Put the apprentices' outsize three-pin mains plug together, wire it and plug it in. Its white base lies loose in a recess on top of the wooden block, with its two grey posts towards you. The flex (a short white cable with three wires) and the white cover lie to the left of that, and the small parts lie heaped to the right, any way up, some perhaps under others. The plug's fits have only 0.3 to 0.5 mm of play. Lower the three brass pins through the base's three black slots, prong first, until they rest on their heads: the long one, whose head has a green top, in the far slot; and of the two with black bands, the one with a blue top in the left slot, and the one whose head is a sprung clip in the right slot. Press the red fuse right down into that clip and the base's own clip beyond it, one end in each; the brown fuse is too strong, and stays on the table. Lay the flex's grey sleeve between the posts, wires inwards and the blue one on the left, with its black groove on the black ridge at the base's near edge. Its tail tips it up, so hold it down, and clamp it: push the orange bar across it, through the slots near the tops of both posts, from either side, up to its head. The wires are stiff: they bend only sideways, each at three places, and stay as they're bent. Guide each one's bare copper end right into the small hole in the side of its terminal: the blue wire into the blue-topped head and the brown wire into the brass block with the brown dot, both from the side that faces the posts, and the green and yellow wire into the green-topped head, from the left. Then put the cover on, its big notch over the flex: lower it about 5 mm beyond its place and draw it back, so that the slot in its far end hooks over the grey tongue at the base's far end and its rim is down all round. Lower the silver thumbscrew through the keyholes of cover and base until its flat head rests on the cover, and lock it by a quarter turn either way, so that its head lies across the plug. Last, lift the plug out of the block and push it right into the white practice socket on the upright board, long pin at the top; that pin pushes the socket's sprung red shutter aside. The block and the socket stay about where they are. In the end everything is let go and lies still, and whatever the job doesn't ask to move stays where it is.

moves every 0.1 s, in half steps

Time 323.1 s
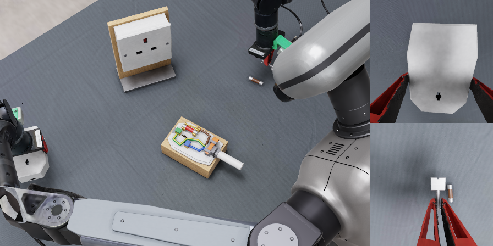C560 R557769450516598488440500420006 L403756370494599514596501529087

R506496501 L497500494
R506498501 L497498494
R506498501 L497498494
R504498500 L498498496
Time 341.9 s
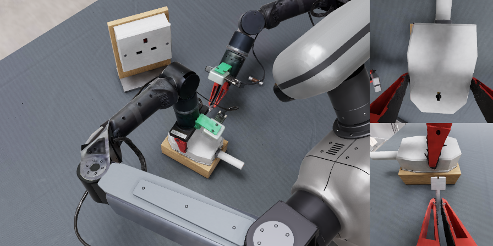C560 R516767412459560431414500552006 L505765388514599491450499413087

L504502498
L504504498
L504506496
L504506496
L504508496
L504510496
L504510496
L504510496
L504510496
L504510496
L504510496
L504510496
L504510496
L504510496
L502504500
L498500502
L500500502500500500514
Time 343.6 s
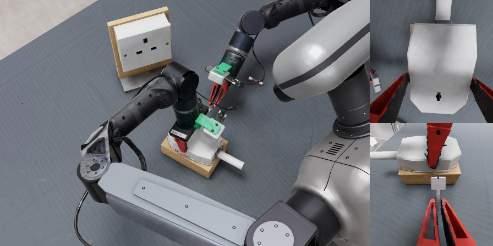C560 R516767412459560431414500552006 L505765388514599491450499413087

L500500502500500500512
L498500502502500502511
L483496512507500507500
L479494512505500508500
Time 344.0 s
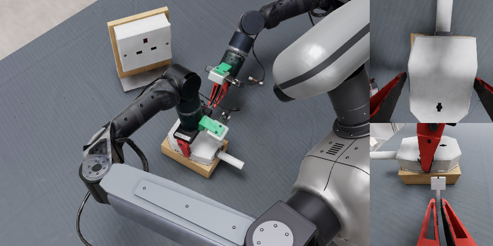C560 R516767412459560431414500552006 L508766387517598489450499413098

L477492512505500508500
L483494508505500506500
L486478505
L490464501
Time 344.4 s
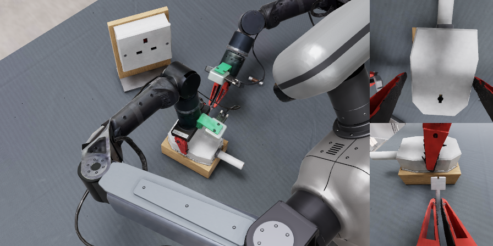C560 R516767412459560431414500552006 L506763388515598491450500413098

L494454501
L496454498
L498472498
L496490498
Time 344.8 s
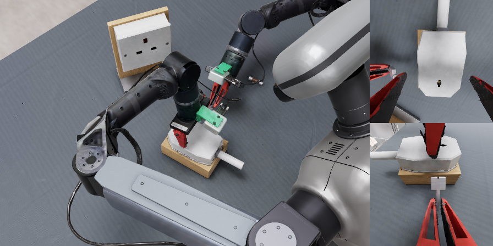C560 R516767412459560431414500552006 L505756389514599492450500414098

L498500496498500500460
L498500496498500500460
L498500496498498500460
L498500498500498500464
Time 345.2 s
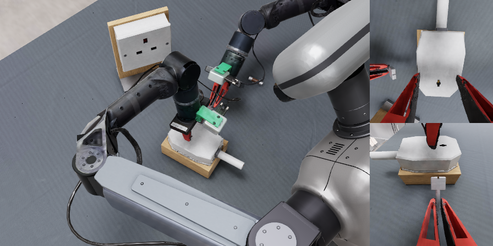C560 R516767412459560431414500552006 L505756388514599491450500413047

L498502498500500500476
L498500498500500500489
hold
hold
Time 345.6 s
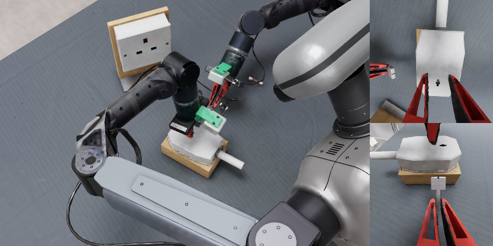C560 R516767412459560431414500552006 L505756388514599491450499413030

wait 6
L503496506502494498500
L506480521505478491500
L510456539508458483500
L506432560512442477500
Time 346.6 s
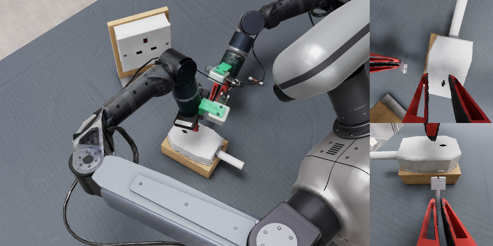C560 R516767412459560431414500552006 L508751393524597498469506405030

L501416572513432473500
L499408574513432471500
L497406569513440471500
L494418557509450473500
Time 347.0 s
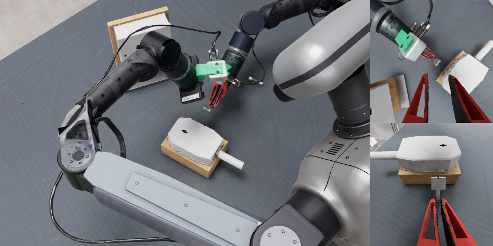C560 R516767412459560431414500552006 L510734406540589521516515402030

L491446535506468483500
L494478517503488494500
L496494504
hold
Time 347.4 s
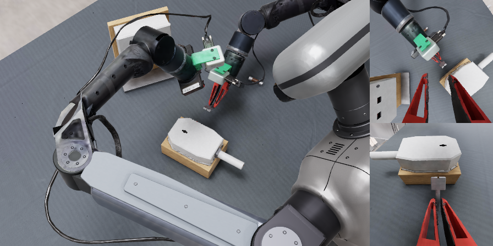C560 R516767412459560431414500552006 L509729409543587526526516405030

L496498504
L496500504
L496500504
hold
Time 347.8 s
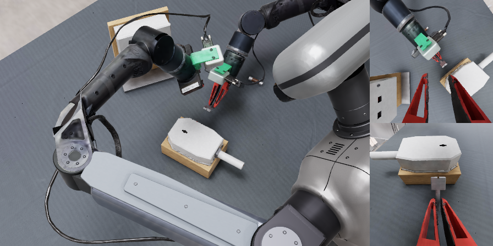C560 R516767412459560431414500552006 L509729409542587526526516405030

hold
hold
L502500500483464488500
L502500500466428477500
L500500500459418474500
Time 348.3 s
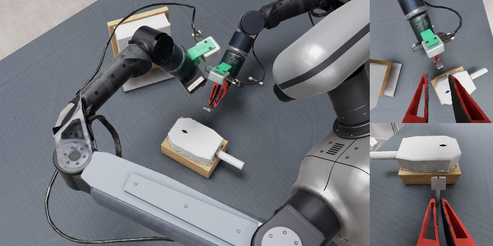C560 R516767412459560431414500552006 L508729409543586527558496419030

L500500500459418476500
L500500500459416476500
L502500502459418476500
L502500502461420476500
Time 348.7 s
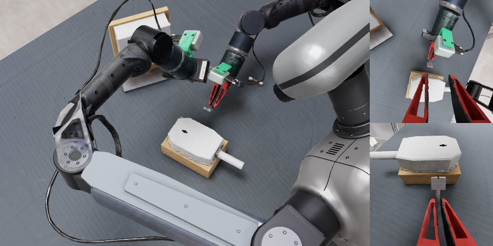C560 R516767412459560431414500552006 L509729409543586527590464475030

L502498502459420476500
L502500500459418474500
L500500500459418474500
L500500500479454486500
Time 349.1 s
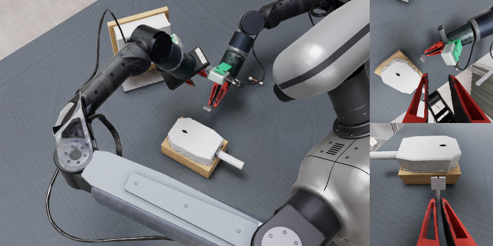C560 R516767412459560431414500552006 L509729409543586527578450537030

L500500500496490498500
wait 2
R500502500
R500504502502504498496
R501508506504508498496
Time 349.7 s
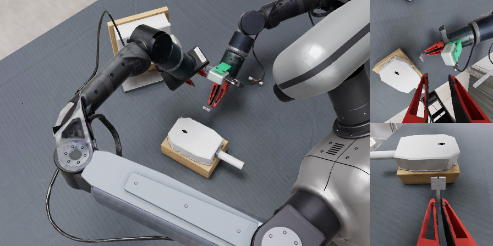C560 R516768413458561433416501554006 L509729409542587527577450539030

R503508508506510497495
R505508508508512497495
R503508512508516499495
R501504512508518501495
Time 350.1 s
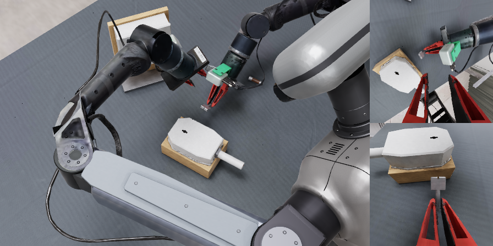C560 R515769414452565441422499562006 L508729409542587527577450539030

R501502512506520501495
R501494510506522503495
R501488508505522508495
R500480504501520512495
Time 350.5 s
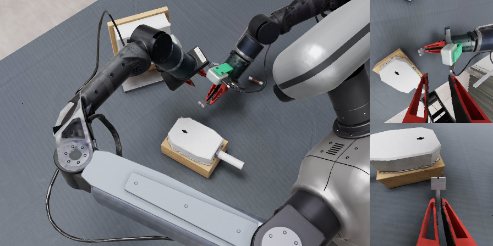C560 R513767416441565451433495574006 L509729409542587527577450539030

R500474502497520512495
R500466498495518515495
R501458492494516517495
R505454485492514517495
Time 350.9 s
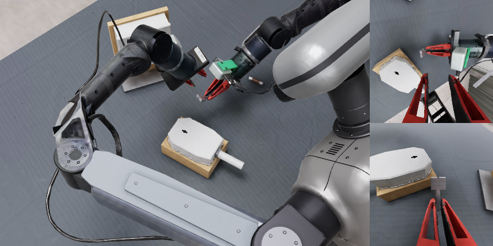C560 R512760415429556457444492583006 L509729409542587527577450539030

R508452481490512517495
R510450477488508517495
R514450475487506515495
R515452472487504515495
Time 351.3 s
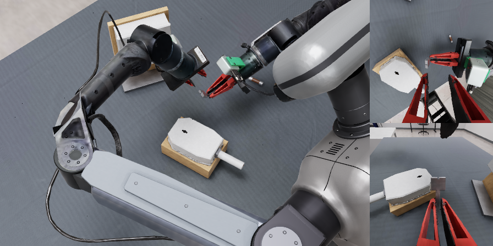C560 R513750410420543458451494587006 L509729409542587527577450539030

R517454472489500515495
R518462476489500511495
R516468480491500509495
R513476485495498507495
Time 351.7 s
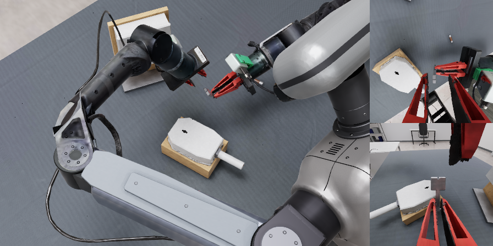C560 R515743406417534455451496587006 L509729409542587527577450539030

R509486489
R506492495
R504496498
hold
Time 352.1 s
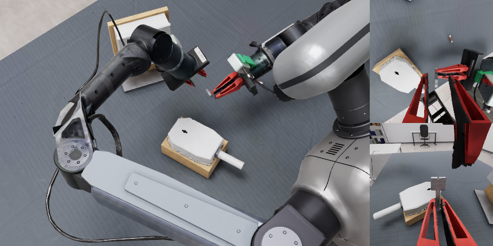C560 R516742405417533454451497587006 L509729409542587527577450539030

hold
hold
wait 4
L511512489500500498500
L533532469500500496500
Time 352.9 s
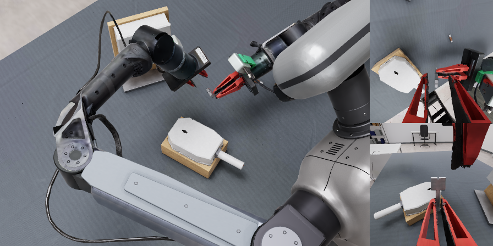C560 R516741405417533454451497587006 L510730408542586527577450539030

L540538462
L524526474
L505508491
hold
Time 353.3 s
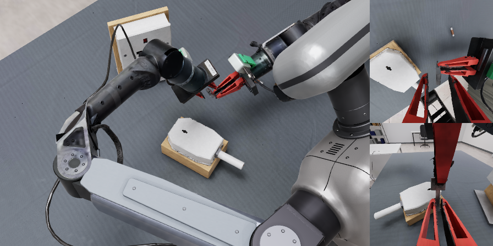C560 R516741405417533454451497587006 L515734404543586526577449539030

hold
hold
L498500500500498498470
L498500500500498498470
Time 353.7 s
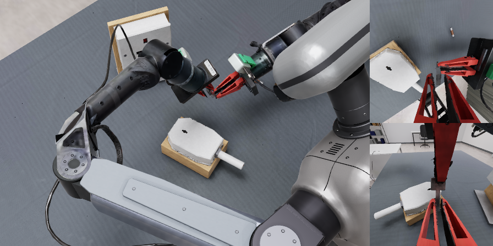C560 R516741405417533454451497587006 L515734404544586527577449539012

L498502500500500498483
L498500500500500500494
L500500500500500500494
L500500500500500500494
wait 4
R500500500498500500537
R500500500498500500537
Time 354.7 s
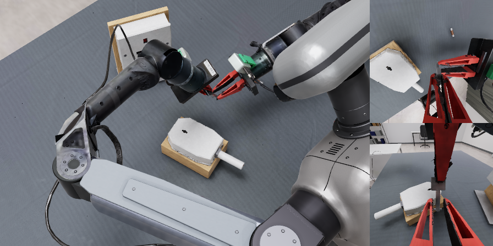C560 R516741405417533454451497587024 L514734404544586527576449539006

R500500502500500500528
R500500502500500500508
hold
hold
